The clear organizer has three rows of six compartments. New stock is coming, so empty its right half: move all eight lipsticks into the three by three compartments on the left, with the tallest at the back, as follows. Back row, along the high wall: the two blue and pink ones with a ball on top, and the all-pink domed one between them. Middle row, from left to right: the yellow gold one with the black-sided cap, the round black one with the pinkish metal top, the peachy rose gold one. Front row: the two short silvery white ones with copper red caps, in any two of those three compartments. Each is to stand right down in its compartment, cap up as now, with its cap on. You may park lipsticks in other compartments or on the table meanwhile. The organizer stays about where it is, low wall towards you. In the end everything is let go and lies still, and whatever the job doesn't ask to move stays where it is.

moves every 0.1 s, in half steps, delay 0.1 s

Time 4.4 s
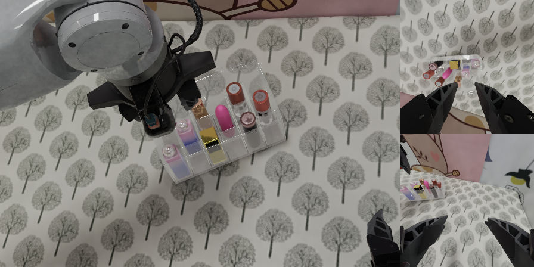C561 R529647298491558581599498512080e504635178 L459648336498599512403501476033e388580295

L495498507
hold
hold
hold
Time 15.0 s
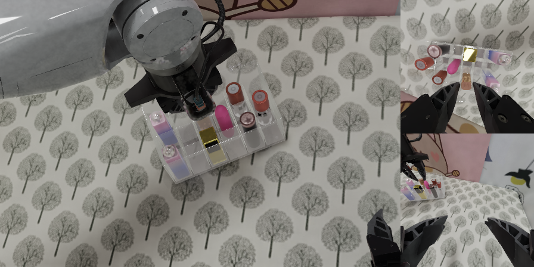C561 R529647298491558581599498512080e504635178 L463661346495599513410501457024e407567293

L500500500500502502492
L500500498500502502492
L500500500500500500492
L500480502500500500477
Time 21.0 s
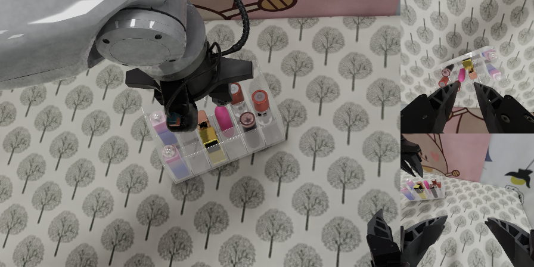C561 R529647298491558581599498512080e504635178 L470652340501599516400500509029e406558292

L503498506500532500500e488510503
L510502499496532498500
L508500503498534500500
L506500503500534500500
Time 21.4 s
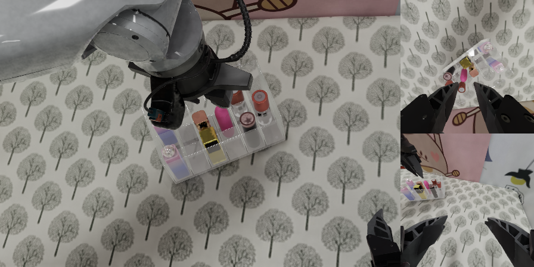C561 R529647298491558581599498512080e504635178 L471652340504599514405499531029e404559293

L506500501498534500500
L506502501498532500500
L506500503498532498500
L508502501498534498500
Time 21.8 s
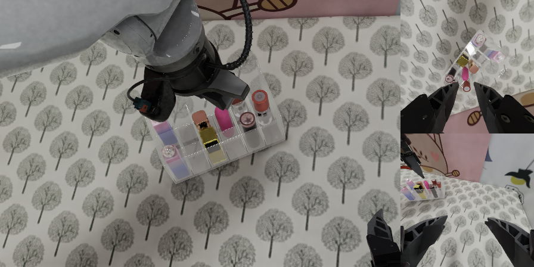C561 R529647298491558581599498512080e504635178 L472652341507599513418499557029e404560293

L502500504498518498500
hold
hold
hold
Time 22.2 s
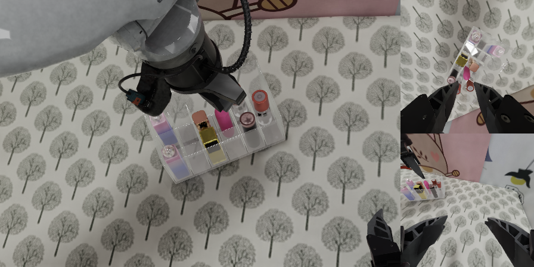C561 R529647298491558581599498512080e504635178 L473653341509599510425500566029e404562293

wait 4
L500514500
L500530500
L500544498
L502548498e520514498
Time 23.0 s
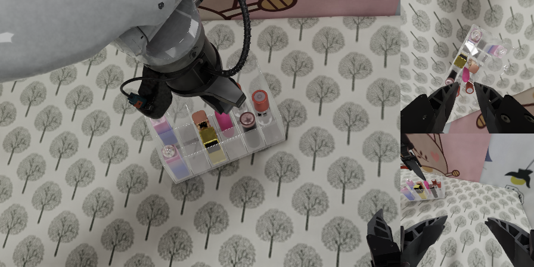C561 R529647298491558581599498512080e504635178 L473656342510599510425500566029e404564294

L502534496e522502495
L496516500
L498502504502500502482
L500498502500500502482
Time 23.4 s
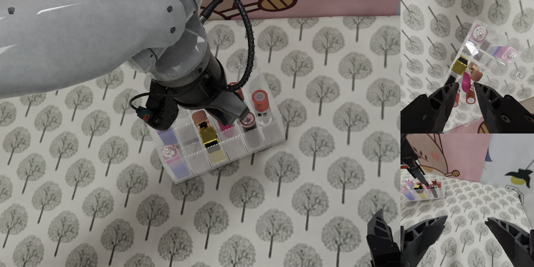C561 R529647298491558581599498512080e504635178 L473662341510599510425501566025e407565293

L500498500500500500490
L500500500500500500493
L500500500500500500493
L500498502500500500493
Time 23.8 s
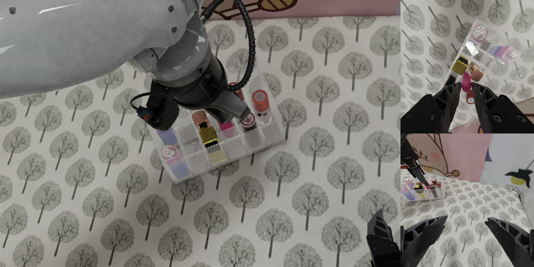C561 R529647298491558581599498512080e504635178 L473662341509599510425501566018e407565293

L502478502500500500482
L502458504
L502428504
L500408502e496432486
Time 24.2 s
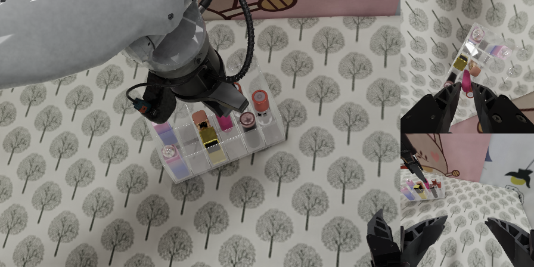C561 R529647298491558581599498512080e504635178 L473656341509599509425501566018e407561293

L500396504502484500490e506420479
L497398506504470502490
L487428508504468502490
L477456509502468502490
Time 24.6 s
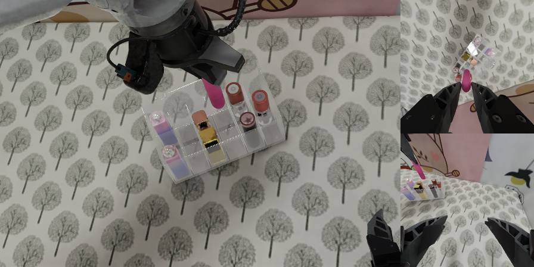C561 R529647298491558581599498512080e504635178 L473637341508599511416501554018e407548289

L472482505500466502490
L474494505502466502490
L474500503502466502490
L474500503500466502490
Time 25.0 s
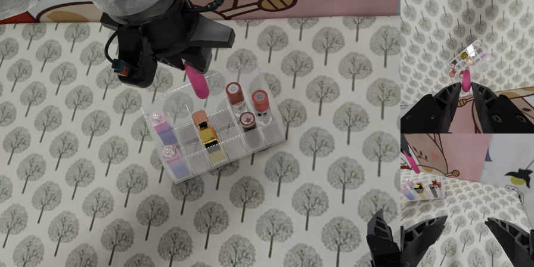C561 R529647298491558581599498512080e504635178 L469634342505599513405500531018e406542287

L474500503500466500490e484502504
L476502503500466500490e483504506
L482504498498466498490
L482506498498466500490
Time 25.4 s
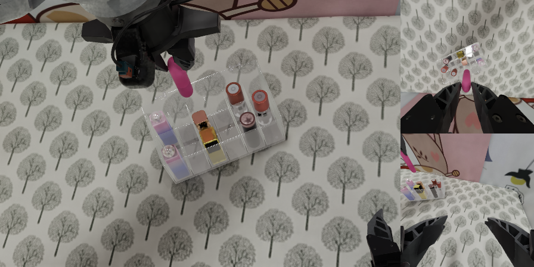C561 R529647298491558581599498512080e504635178 L464633343501599514400500506018e404542287

L478504501500464500490
L478504503500464500490
L476504501500466500490
L476504503500466500490
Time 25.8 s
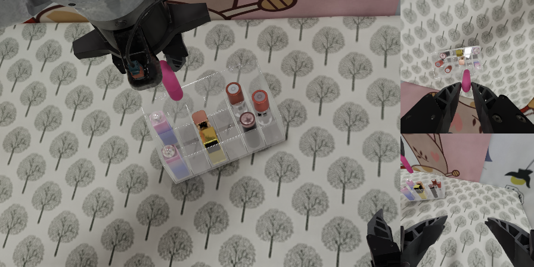C561 R529647298491558581599498512080e504635178 L460634343497599514402500479018e403542288

L484520500498480500490
L494532501e495524511
L498532500e495524511
L502526498
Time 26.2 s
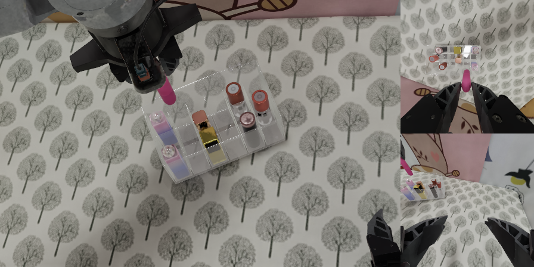C561 R529647298491558581599498512080e504635178 L457638343495599513405500468018e402544289

L502520500
L500518500
L500518500
L500518500
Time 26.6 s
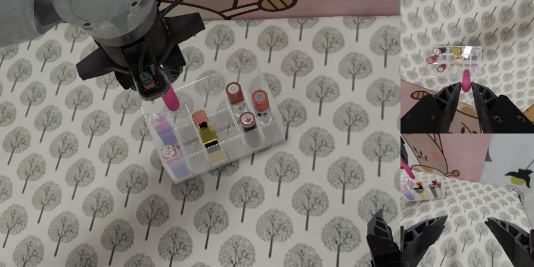C561 R529647298491558581599498512080e504635178 L457642343496599513405500468018e402546290

L500518498
L500516500
L502512498
L502506500
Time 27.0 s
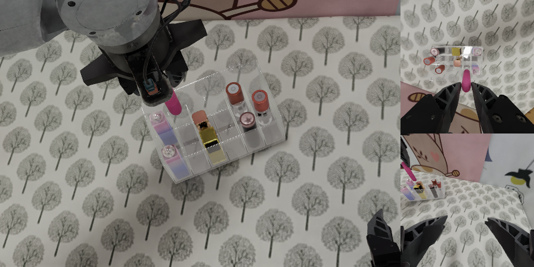C561 R529647298491558581599498512080e504635178 L457645343496599513405500468018e403547290

hold
hold
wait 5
L498510500
L498518502
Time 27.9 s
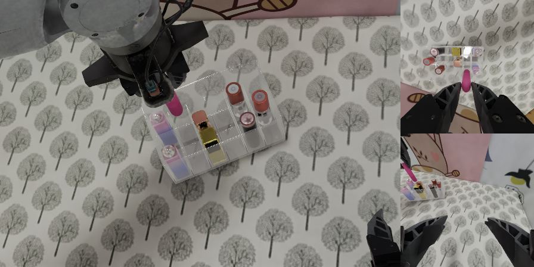C561 R529647298491558581599498512080e504635178 L457646343496599513405500468018e403548290

L498526500
L498528502
L498536500
L500538500
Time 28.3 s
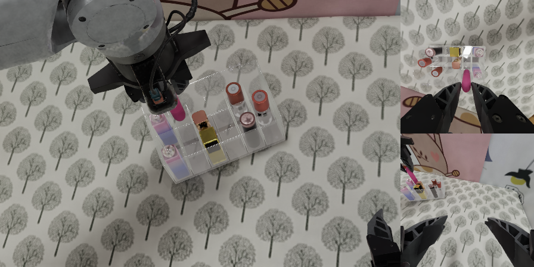C561 R529647298491558581599498512080e504635178 L457651344496599513405500468018e404551291

L500536498
L500528498
L498524498
L500518500
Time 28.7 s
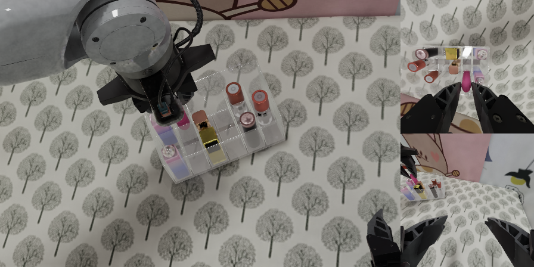C561 R529647298491558581599498512080e504635178 L457657343496599513405500468018e405554292

L500516500
L500510500
L498512500
L498512502
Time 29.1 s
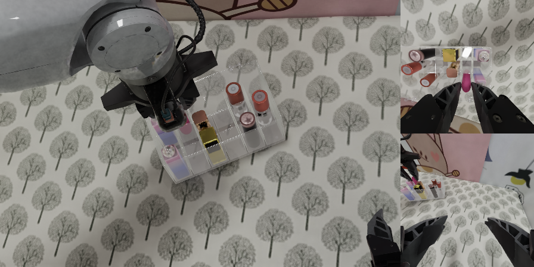C561 R529647298491558581599498512080e504635178 L457660343496599513405500468018e405556292

L500514500
L500508500
hold
hold
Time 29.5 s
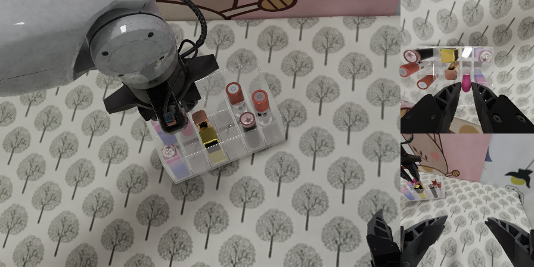C561 R529647298491558581599498512080e504635178 L457662343496599513405500468018e406557292

hold
L500500500500500500514
L500498500500500500505
L500488500500500500509
L500476500
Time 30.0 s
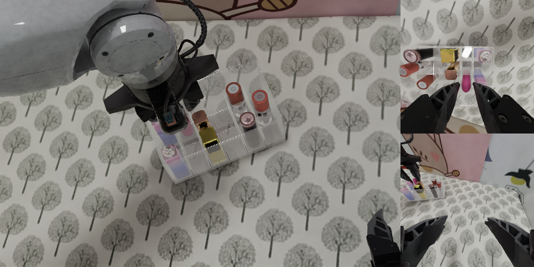C561 R529647298491558581599498512080e504635178 L457662343496599513405500468026e406557292

L500458502
L500448502
L512456499500516500500
L524468495500530500500
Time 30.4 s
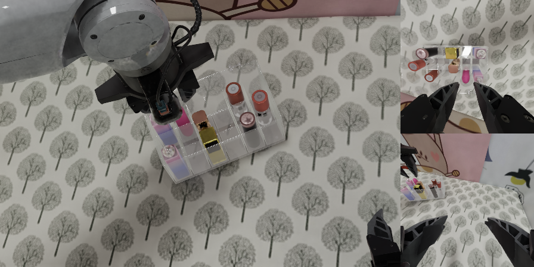C561 R529647298491558581599498512080e504635178 L457655343496599513405500470028e405553291

L549484486502534500500
L568492482502534498500
L549496486500522498500e518514500
L539500491500518500500e516518500
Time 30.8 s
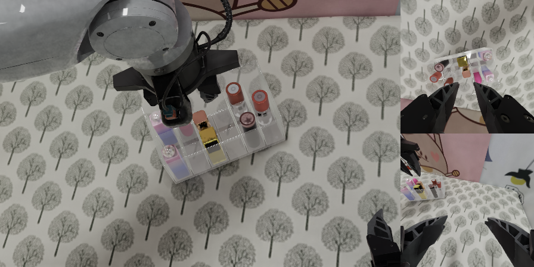C561 R529647298491558581599498512080e504635178 L466652341499599514400500493028e409552290

L545500487498522500500
L549500484498522498500
L528498495500510498500
L522500495500508500500
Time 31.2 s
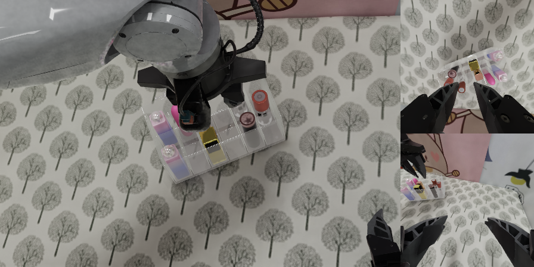C561 R529647298491558581599498512080e504635178 L473652339501599514400500506028e412555290

L525500493500512500500
L525500491500512500500
L522498495500508500500
L520498496500508498500
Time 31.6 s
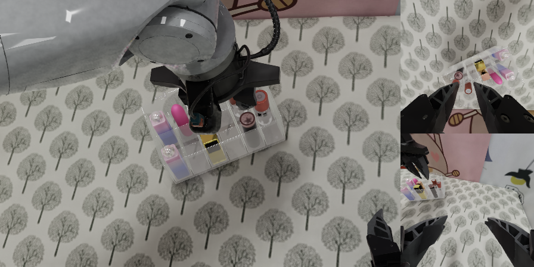C561 R529647298491558581599498512080e504635178 L478653338501599514401499513028e416556289

L518500496500508498500e502512502
L515500494500506500500e502514502
L515500492498506500500
L512498497
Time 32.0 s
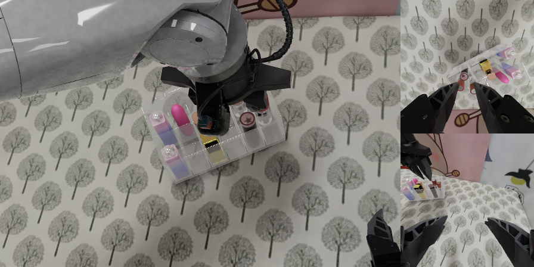C561 R529647298491558581599498512080e504635178 L481653337502599514402500518028e417558289

L506498497
hold
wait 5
L500516502
L500534502
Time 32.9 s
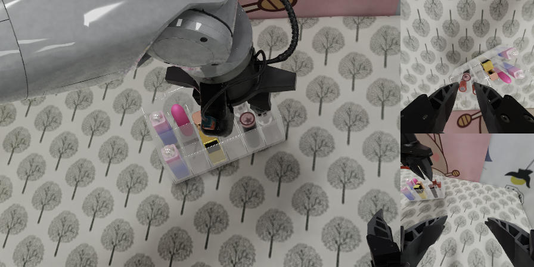C561 R529647298491558581599498512080e504635178 L482653337502599514402500520028e418559289

L500544498
L500544498
L500530500
L500516498e493518505
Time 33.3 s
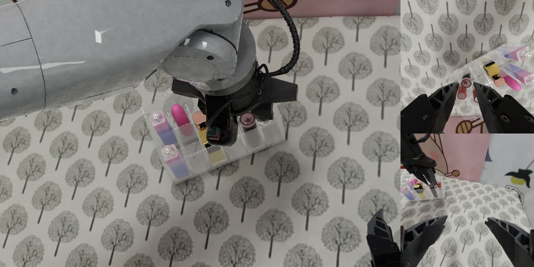C561 R529647298491558581599498512080e504635178 L482660337502599514402500519028e419563289

L500506500500500498484e491512505
L502504496498500496484
L500502498500500500491
L500502498500500500494
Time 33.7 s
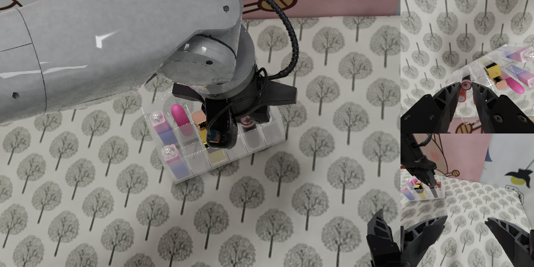C561 R529647298491558581599498512080e504635178 L482661337503599514402500520020e418565290

L500502498500500500494
L500502498500500500494
L502480500500500500480
L502460500
